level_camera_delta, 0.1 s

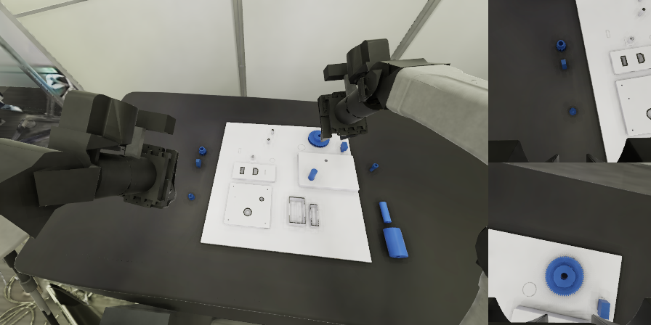R 218 439 347, -3 88 48, 100 -1 8, 50. L -178 383 167, 13 87 48, 97 0 -25, 31. Camera 512, -4 84 53, 100 4 0

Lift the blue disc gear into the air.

R490496511502500501500 L500500500500500500499
